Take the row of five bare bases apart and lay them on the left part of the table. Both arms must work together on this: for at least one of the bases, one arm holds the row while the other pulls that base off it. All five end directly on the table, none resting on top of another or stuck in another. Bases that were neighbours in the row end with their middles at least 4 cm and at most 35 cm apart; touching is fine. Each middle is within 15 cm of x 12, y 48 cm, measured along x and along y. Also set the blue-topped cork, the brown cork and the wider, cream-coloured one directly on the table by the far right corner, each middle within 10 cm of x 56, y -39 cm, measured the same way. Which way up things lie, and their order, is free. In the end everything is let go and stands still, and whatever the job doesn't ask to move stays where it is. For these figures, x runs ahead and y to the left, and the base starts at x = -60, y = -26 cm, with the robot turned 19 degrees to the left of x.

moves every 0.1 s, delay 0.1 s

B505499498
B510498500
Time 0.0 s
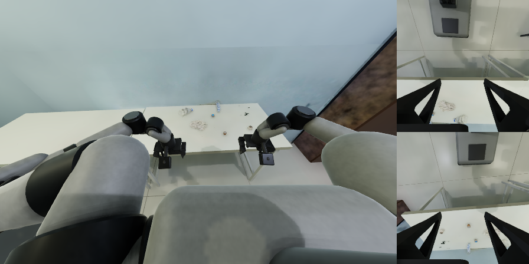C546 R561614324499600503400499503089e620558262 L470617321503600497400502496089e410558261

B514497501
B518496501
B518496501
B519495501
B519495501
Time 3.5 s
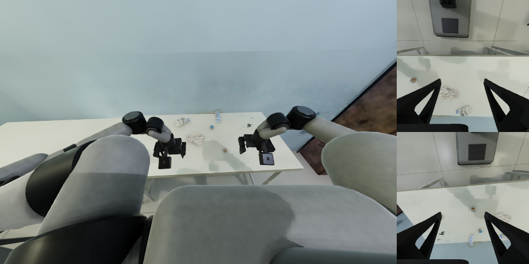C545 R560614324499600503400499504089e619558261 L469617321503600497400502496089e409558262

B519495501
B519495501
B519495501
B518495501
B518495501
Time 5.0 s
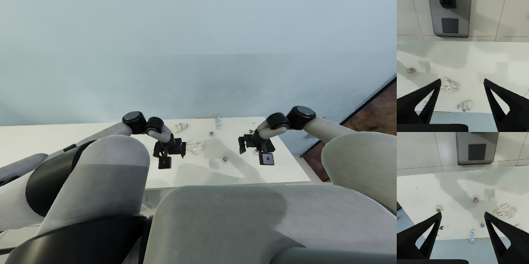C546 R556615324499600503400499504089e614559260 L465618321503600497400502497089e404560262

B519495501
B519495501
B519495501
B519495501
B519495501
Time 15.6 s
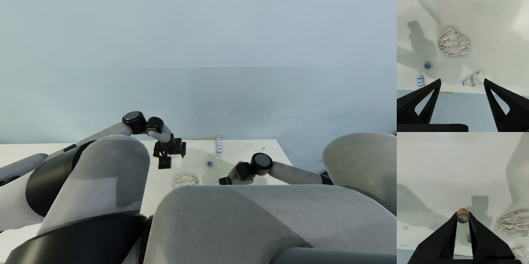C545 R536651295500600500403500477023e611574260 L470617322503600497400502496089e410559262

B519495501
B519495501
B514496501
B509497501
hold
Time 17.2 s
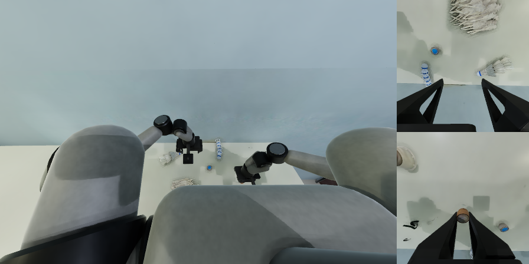C545 R556649311498600499400498494023e616558265 L490627338501600508400501498078e426576277

R558498539500511499500 L558517542509502499492
R557498538500510499500 L559518541509502499495
R556497540501511499500 L560523536508503499492e552506528
R554497541501511500500 L560526534507503498494e553500527
R552500540501510501500 L550521533508502499493
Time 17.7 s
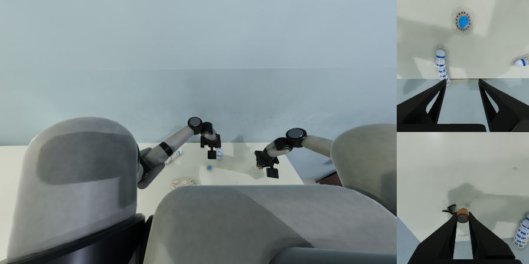C545 R587648331500600499401500516023e616554268 L517640358500598521400500501065e450583291

R552502540501510500500 L544519528508502499500
R544512535501510500500 L534515517505503499500
R534521531501510501500 L522510511503502499500
R514525518500506501500 L511502507
R498525507 L504500502
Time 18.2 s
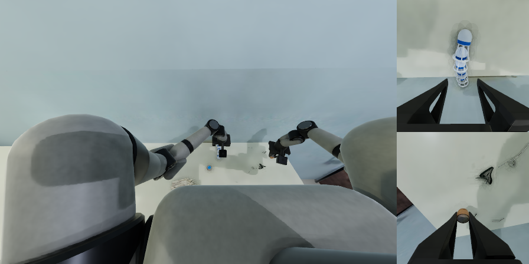C545 R613654348501600500406501535023e609564278 L533649368502595530400501504060e467582297

R492517504
R498511502
R501504501
R502501500
R503499500
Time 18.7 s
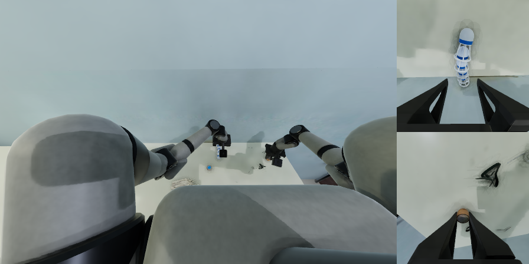C545 R611661349499600500406499535023e604569282 L533649368502595531400501504060e468582298

R503499501
R502499501
R502499500
R502499500
R503499500
R502499501
R502499501
R502498501
R502499500
R502499500
R502498500500500499520 L500506505500499500495
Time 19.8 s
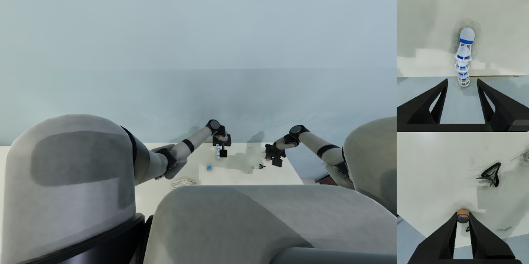C545 R611661349499600500406499535023e603569282 L534649369502595531400501504060e468582298

R502497501500500499520 L500512509500499500495
R501491501499500499512 L501518511500499500493
R503484500 L501521514
R499471498498496499500 L502517511
R496460495497493500500 L503511507
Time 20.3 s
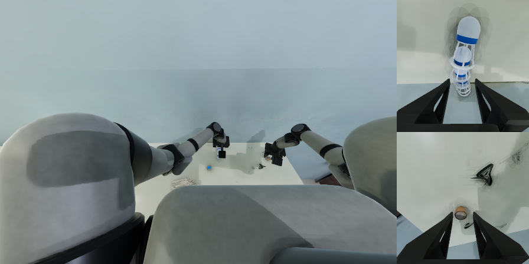C545 R610658349498600499406498535041e605566281 L533658373501595531400500504051e474580300

R485452491495488500507 L503504504500499499495
R477449486493484499507 L501501502500499499495
R463464480492482499509 L500500502500499500492
R455479478492483499506 L498500501500499500492
R456491478493486499507 L499499501500499499492
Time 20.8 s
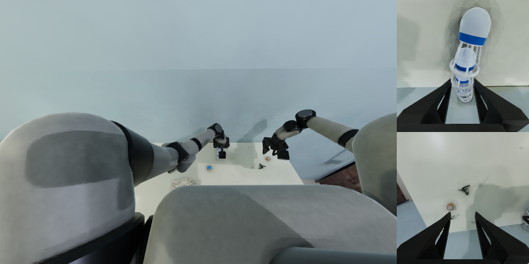C545 R596638341497599487401499513051e611553280 L534661374501595531400500504042e478578301

R463497482495489499500 L499499501500499499492
R476497491498492499500 L499500501500499500492
R484496497499494499500 L499500501500500500492
R494497500500497498500e497493505 L499500493499498500495
R499498502e498493504 L498499485499497500495
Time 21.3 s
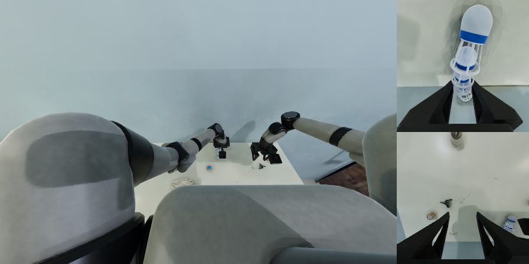C545 R580638332499598478400499497056e610550282 L534660374501595532400500503034e477579300

R500497505 L498501476499496500506
R502497505 L495507469499495500500
R502499503 L495507467499495500500
R502499503 L496506468498495500500
R502499503 L498504469498495500500
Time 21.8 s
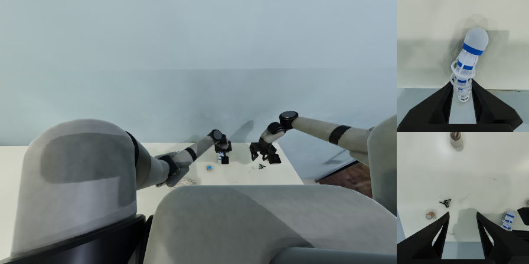C545 R579637332500598478400499497056e609549282 L535659363499595533400501496034e469587293

R502499503 L498503469499495501500
R502499503 L500504468499495501500
R502499503 L500504468498495500500
R501499502 L500504473498496500500
L499503477498496500500
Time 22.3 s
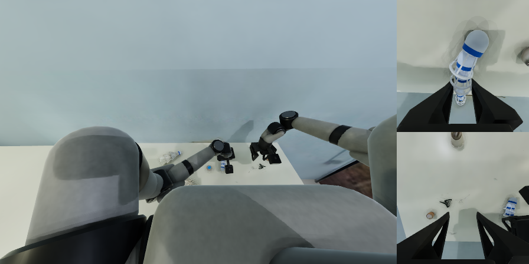C545 R580637333500598478400500496056e609549283 L536660349497595532401501488034e464594284

L498502486
Re499495502 L498502494
Re499495502 L498501498
L498501498
L498501498
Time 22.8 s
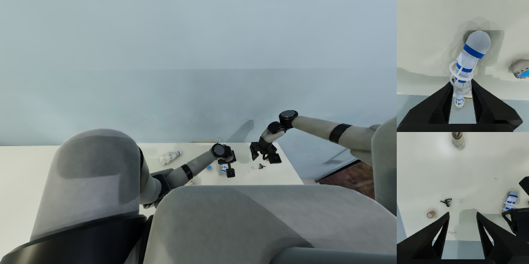C545 R580637333501598479400500496056e609548283 L536660345496595531401501486034e463596281

L498501498
L498501498
L498501498
L498501498
hold
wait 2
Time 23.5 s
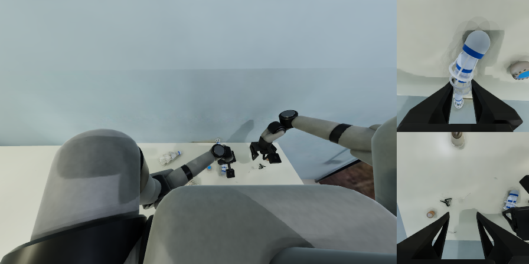C545 R580637333501598479400500496056e609548283 L535660345496595531401500485034e463596281

hold
L500499500500500500519
L500498500500500500519
R494502500499500500500 L500492500500500500512
R487504501498500500500 L500486500
R474507502496500500500 L501478493503503500500
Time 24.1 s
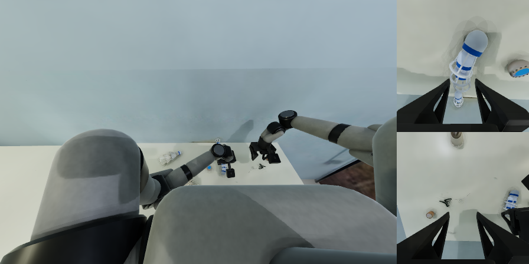C545 R579638333501598478400500497056e608548284 L535658344496595531401500485052e461596280

R464508503495500500500 L500473485505505501500
R452511504494499501500 L500479466509508501500
R444513505493499500500 L498487455512510501500
R440514505492499500500 L497504452510510501495e473498480
R438513505492499501500 L497513461508508501495e480497484
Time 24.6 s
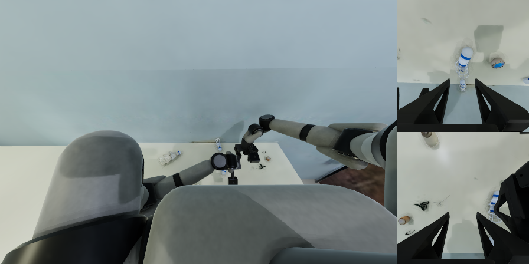C545 R558644334501594467400500497056e596554294 L537648330500590545400501497051e453596274

R448513505494499501500 L497512479507505501495
R457513503495499500500 L500510488505504499500
R470510501496499500500 L501506495502502499500
R480508499496499501500 L500503498
R492504499 Le499495507
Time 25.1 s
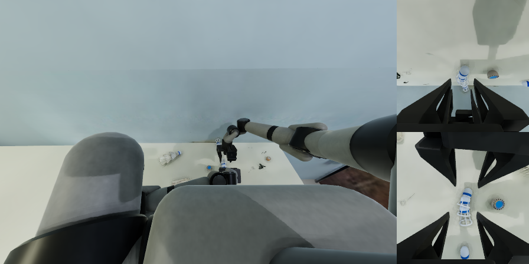C545 R537650336501591459400499497056e579562303 L536652321503585552400501504046e447595270

R498501499e496497502 Le499495507
Re499496501
R502500499 L499501502
R499498501
R499498500
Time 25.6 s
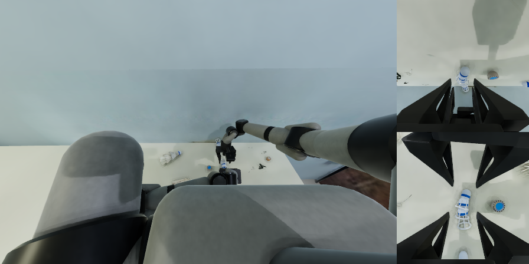C545 R536652336501590457400500497056e576562304 L536652321503586552400501504046e447594271

hold
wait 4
R500501501500503500500 L500501501500504500500
R500502503501506500500 L499502503500508500500
R500506504500512500500 L495504505500514501500
R502509504500516500500 L493506507500518501500
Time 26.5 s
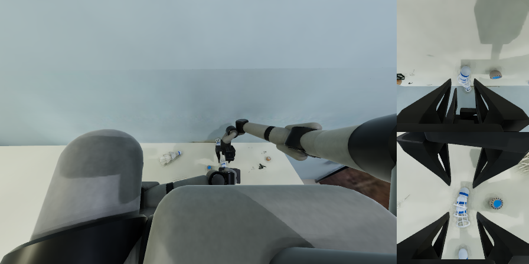C545 R535652337499591458400499502056e576563304 L536653321508585552401502513046e446593273

R502515502499512500495 L494511511500514501495
R502520500499506500495 L496515513500508501495e501491513
R501519499 L500514512501503501495e505496510
R497515497 L504509509
R497509499500500501495 L507504502500500499492
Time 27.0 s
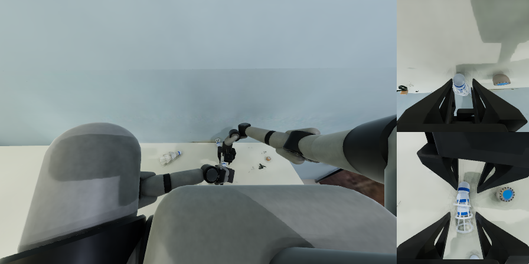C545 R537659338493591458401500516051e576566303 L534660326514586550404499529040e444588278

R499505499500500500495 L504502500500500499492
R500502498499500500492 L502500500500500499492
R500501499499500500492 L501500500500500500492
R501501499500500500492 L501500500500500500492
R501501499500500500492 L501500500500500500492
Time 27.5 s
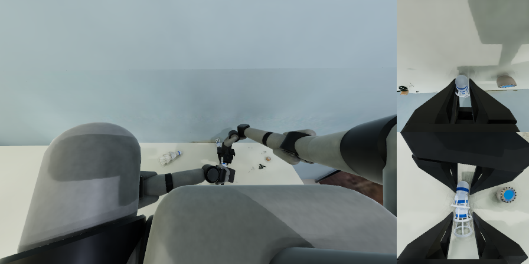C545 R536661338493591458401499516038e574567303 L535661327515586549404500529025e445588279

R501502499500500499492 L501500500500500500492
R500502499500500499492 L501500500500500500492
R501502499499500500495 L500499494500500500495
R501502498499500500495 L497499488500500500495
R502502498500500499506 L495499479500500500506e490494497
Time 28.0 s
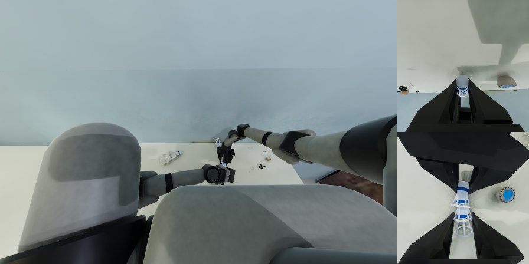C545 R536660338492591458401499515034e574567303 L535661326515585550404500529021e444588279

R502502498 L492498474e487492496
L490493478
R501502499 L491487482
L493472491
L493460497
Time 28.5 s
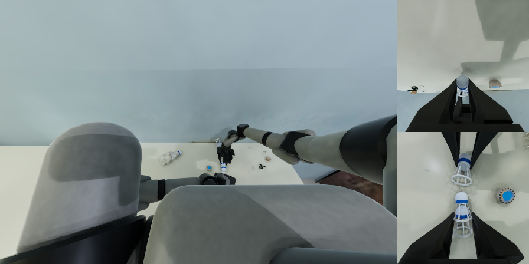C545 R536660338493591458401499514034e574567303 L532657314516586549404501529021e439585276

L486459503
L480465502
L480479500
L485486499
L491494498
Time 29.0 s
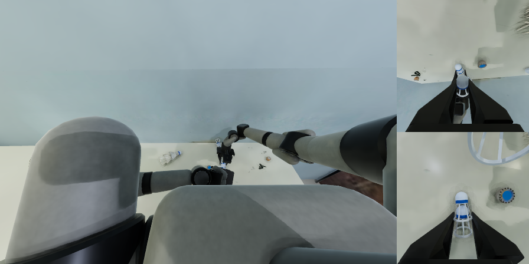C545 R536660338493591459401499515034e574567303 L526641315516585550404501529021e431576277

L496497498e497493503
L499499498e499495503
hold
hold
hold
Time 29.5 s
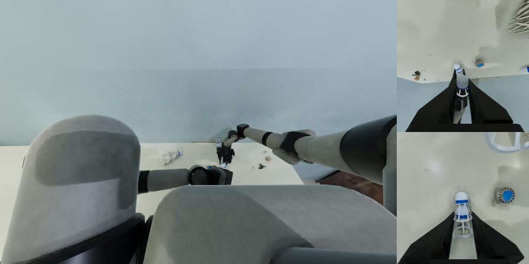C545 R536660338493591459401499515034e574567303 L525640315516585550405500530021e429574278

hold
R501500499499500500520 L491499502
R501500499499500500520 L484498504500498500500
R500493500504500499512 L467498508499495500500
R500485502509500499500 L457496510499493500500
R508472495513501499500 L440496516499492501500
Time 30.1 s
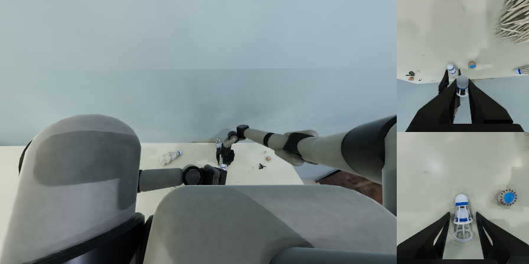C545 R535660337494592461401500515053e579566301 L516640316513586549403500525021e424568275

R519463493515504497500 L434497516499491500500
R536466474514506497500 L429497519499490501500
R547474461513508497500 L430498516499491501500e482451485
R556487452511507495500 L431497517499491501500e487454486
R556496452510507495500e538464446 L428499518499491502500
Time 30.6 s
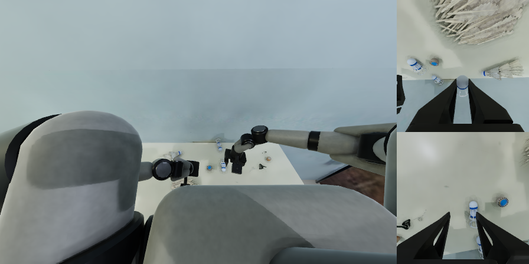C545 R546646324494599485403498523053e605548285 L484639323506587548401502510021e412547267

R553499452510507496506e529466447 L428499518499490501500
R551502449509507496506 L429498517499490501500
R551507445508507495500 L429498517499490501500
R549508450510507495500 L430498517499491501500
R542511458510506496500 L431498516499491501500
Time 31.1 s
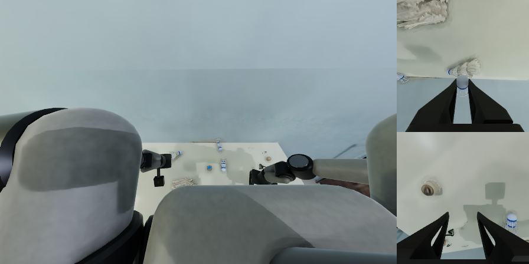C545 R572648299501600504406500535058e617531262 L448639332497589546400501493021e409533261

R535515462508506496500 L432499515499491500500
R523512476506504497500 L433499515498491500500
R516510483504502498500 L433499515498491500500
R508505495 L436508514498491499500
R504502498 L440517513498490499500
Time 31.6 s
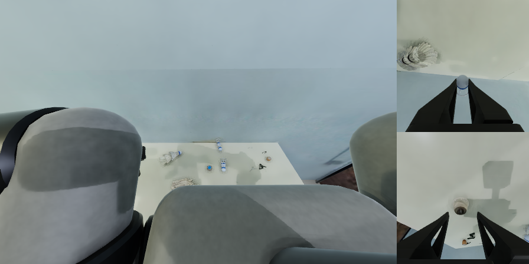C545 R585654284506599515409499542058e617527254 L412638341488590543403499476021e409531262

L459536507497491498500
L474547505498492497500
L493545501498496497500
L503536498
L506522500
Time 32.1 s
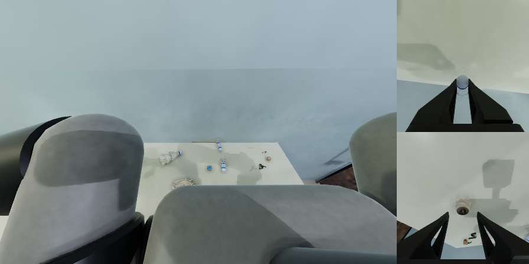C545 R585654284507598516409500542058e617527254 L393655344484591538408499462021e410545268

L503514501e501516499
L501508500e500510497
L502505497
L504504496
L503502498
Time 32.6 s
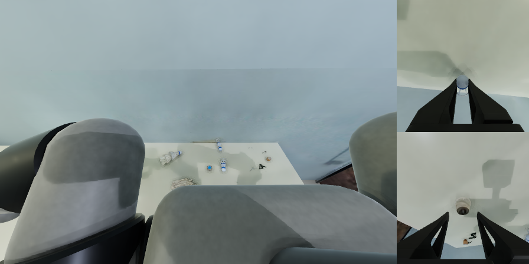C545 R585654284507598516409500542058e617527254 L392659345484591539408500462021e411551268

L503502498
L503502498
L503502498
L503502498
L503502498
L503501499
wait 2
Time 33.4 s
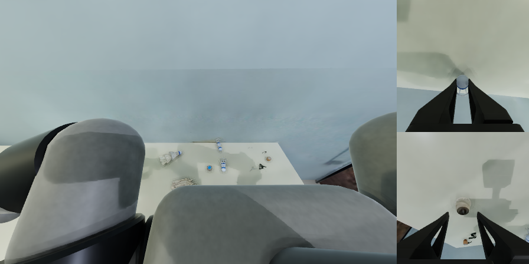C545 R585654284507598516409500542058e617527254 L393660344484591538407500462021e411551268

hold
hold
R501508502500500500495 L500500499500500500521
R503516505500500500495 L500499500500500500521
R501519505500500500493 L500491500500500500513
R498517504 L499482500
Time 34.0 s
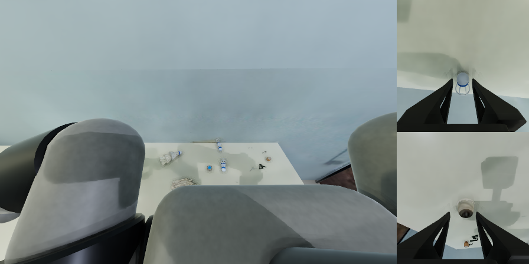C545 R587658285508598516409501541052e618530255 L394659344485591538407501463040e411550268

R498511501499501501492 L506467499500501500500
R498505501500502501492 L512453501501502501500
R498501501500501500492 L531453500501504501500
R499501500500501500492 L544459498501505502500
R500500500500501500492 L558476495501505501500
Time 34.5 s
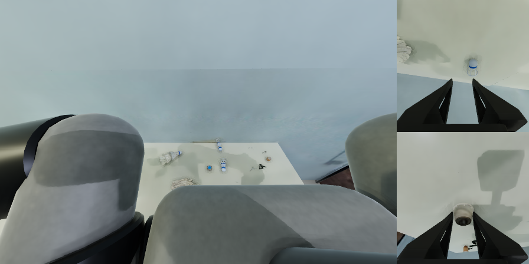C545 R587662286507598516409500541039e618534257 L406643342488592538405500468041e408537264

R500500500499501500492 L563489495501505501500
R500500499499501500495 L565496494500505500500
R500500500500501500495 L566498494500505500500
R500493500500501500506 L569497497501505500500
R500486500 L570497497502506500500
